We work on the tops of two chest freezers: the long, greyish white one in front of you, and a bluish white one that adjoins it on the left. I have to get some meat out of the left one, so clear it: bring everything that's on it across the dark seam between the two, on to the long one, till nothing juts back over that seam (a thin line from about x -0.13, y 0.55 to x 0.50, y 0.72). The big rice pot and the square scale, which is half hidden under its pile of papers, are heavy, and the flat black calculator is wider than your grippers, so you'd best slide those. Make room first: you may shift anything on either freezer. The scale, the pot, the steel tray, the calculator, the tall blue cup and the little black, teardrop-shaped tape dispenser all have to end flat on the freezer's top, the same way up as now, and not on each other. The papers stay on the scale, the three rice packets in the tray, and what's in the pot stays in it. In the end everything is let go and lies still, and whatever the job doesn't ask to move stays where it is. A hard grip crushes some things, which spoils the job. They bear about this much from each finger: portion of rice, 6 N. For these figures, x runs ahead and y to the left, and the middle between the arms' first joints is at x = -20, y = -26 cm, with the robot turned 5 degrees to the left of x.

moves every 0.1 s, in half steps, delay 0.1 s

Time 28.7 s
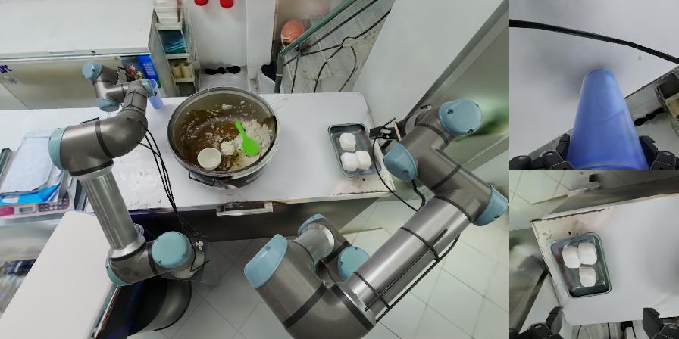C562 R610667375505588547400500509088 L372737495538579548421501562076

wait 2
L498510502
L498522502
L498534502
L498548500
L498548498
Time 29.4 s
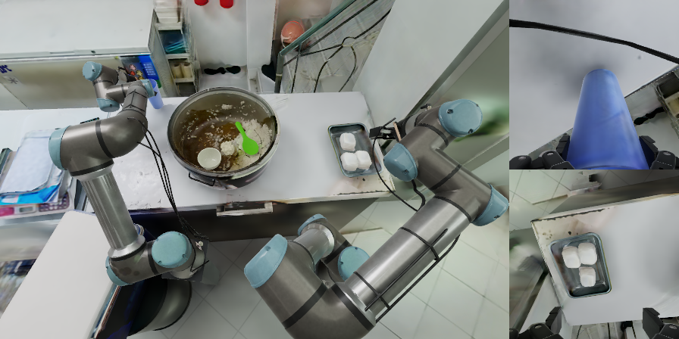C562 R610667375505588547400500509088 L372740495538579549421500562076

L498536498500500500514
L500526498500500500512
L500518498500500500512
L500514498500500500512
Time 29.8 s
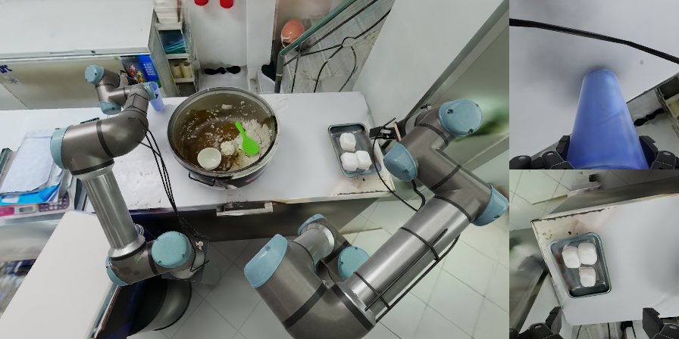C562 R610667375505588547400500509088 L372742495538578549421500562082

L500512498498500500511
L500510498
L500508500
L500504500
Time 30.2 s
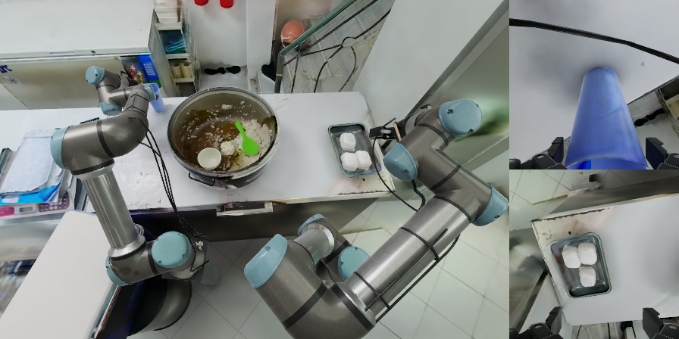C562 R610667375505588547400500509088 L372744495538579548421500562088

hold
hold
L500496502
L500496500
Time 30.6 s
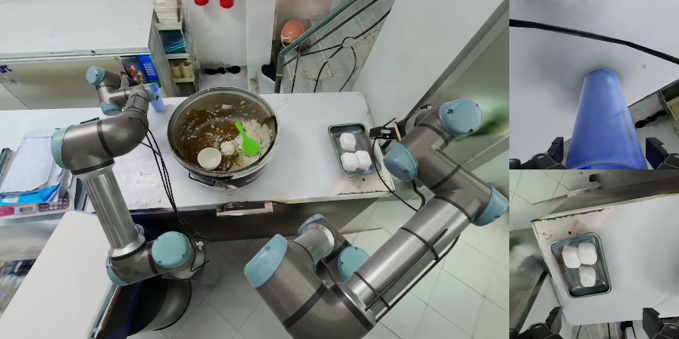C562 R610667375505588547400500509088 L371744495538579548421501562088

L482460477
L463422453
L447382432
L436354419
L449382434
L465414451
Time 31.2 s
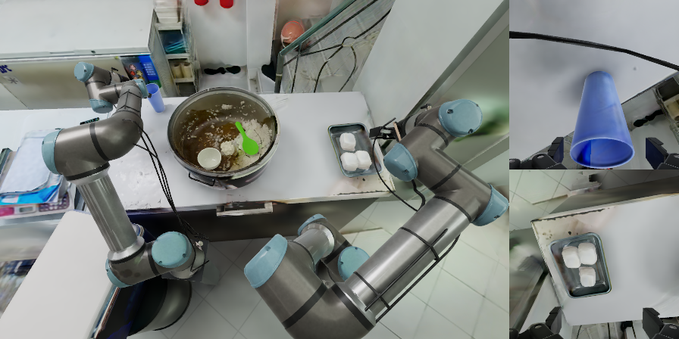C562 R610667375505588547400500509088 L365731487538579548421501562088

L480448470
L491470485
L495484492
L498490496
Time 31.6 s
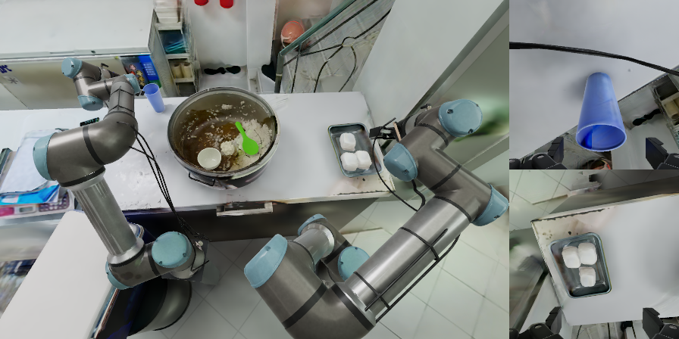C562 R610667375505588547400500509088 L363725484538579548421501562088

L498492498
hold
hold
hold
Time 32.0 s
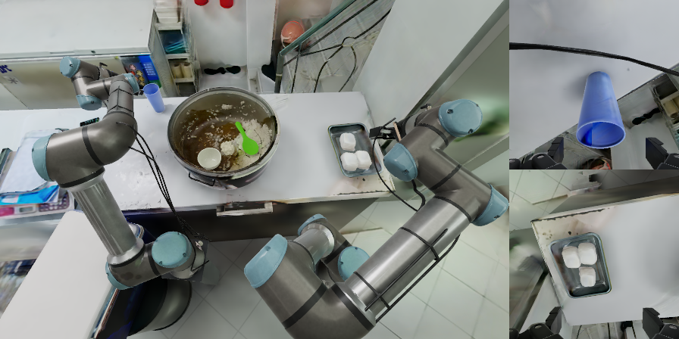C562 R610667375505588547400500509088 L363724484538579548421500562088

hold
L502504500
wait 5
L496502502500498500500
L486506503496492500500
L467512506492484499500
L445520506486474497500
L421528508480462495500
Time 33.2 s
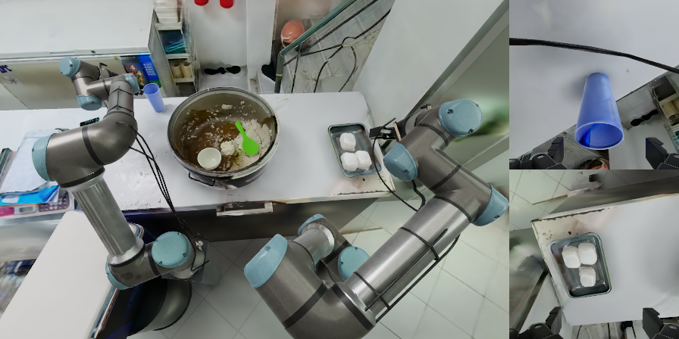C562 R610667375505588547400500509088 L361725484537580548419502559088

L397538506474450494500
L375544505471440492500
L356550501467430492500
L338556498465420491500
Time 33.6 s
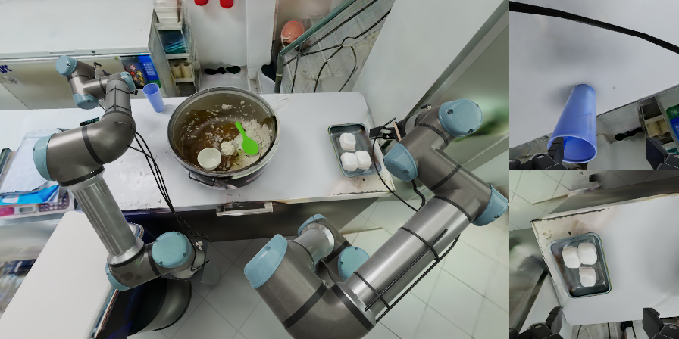C562 R610667375505588547400500509088 L348729485529584546409509540088

L324560491463412491500
L313564482463404491500
L303564473462398493500
L296566463464392493500
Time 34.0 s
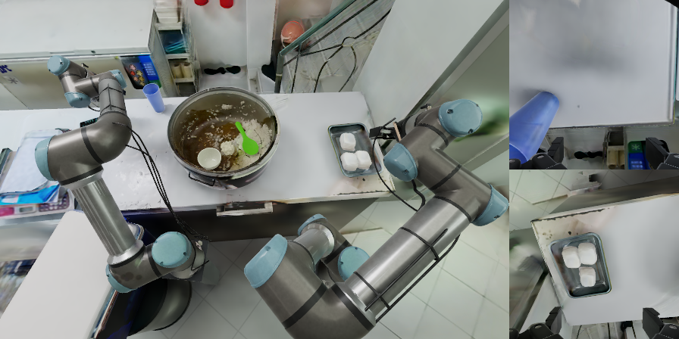C562 R610667375505588547400500509088 L325737484514591540401517496088

L293566451466388496500
L292564441468386498500
L295562431472386500500
L299560423474386500500
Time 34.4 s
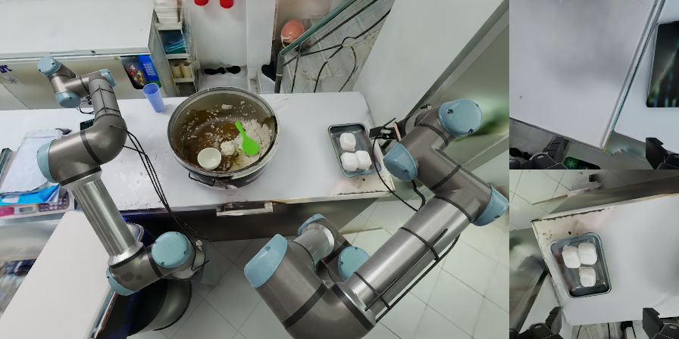C562 R610667375505588547400500509088 L303744479500595531412515455088

L306556415478388502500
L314552410482392505500
L326548407483396509500
L340544406487402509500
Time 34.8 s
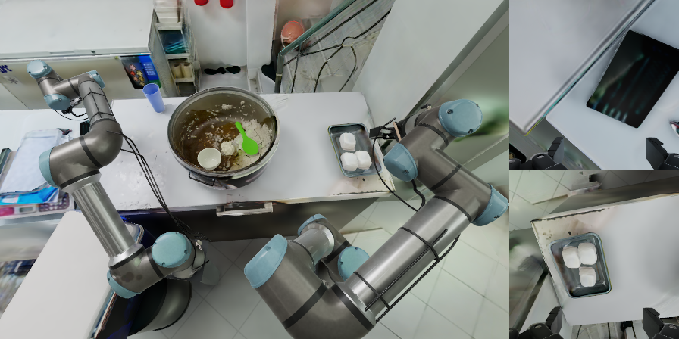C562 R610667375505588547400500509088 L280750469487597519442508419088

L354540407489410511500
L370534412491418511500
L388530418493428512500
L407524429495440510500
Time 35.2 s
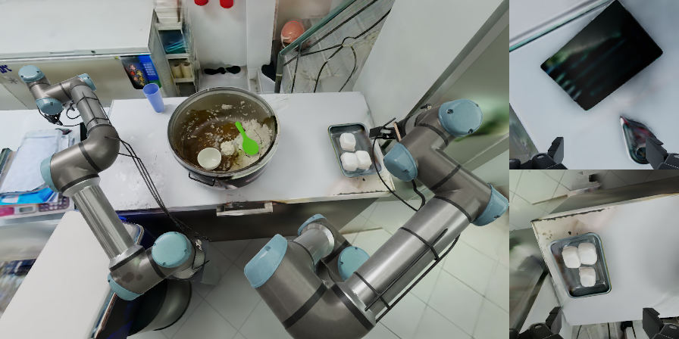C562 R610667375505588547400500509088 L263754459477597508475502403088

L426520440495452510500
L447514456498466506500
L466510469498478504500
L479506482500488502500
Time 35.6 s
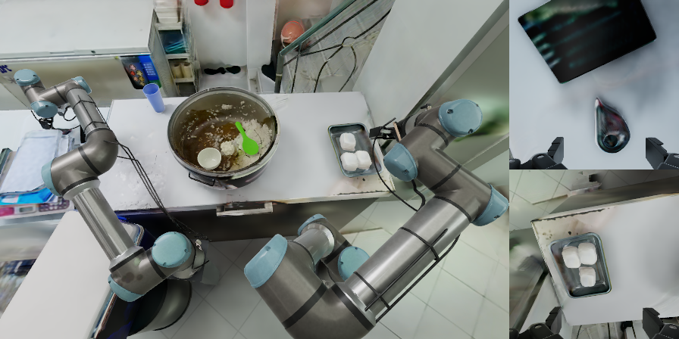C562 R610667375505588547400500509088 L255756452473596502493500400088

L489504489500494502500
L492504493
L494504496
L496502496
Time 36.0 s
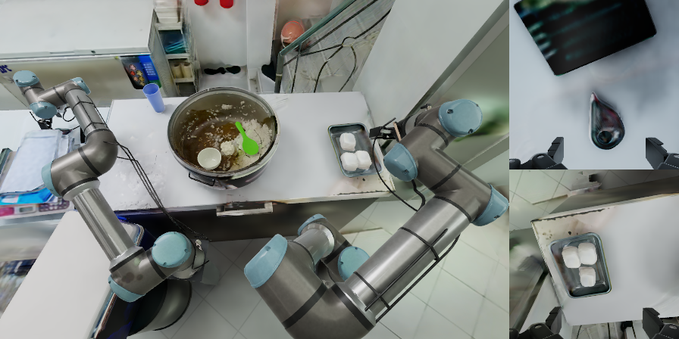C562 R610667375505588547400500509088 L254757451472596501496500400088

L498500496
hold
hold
L500494500
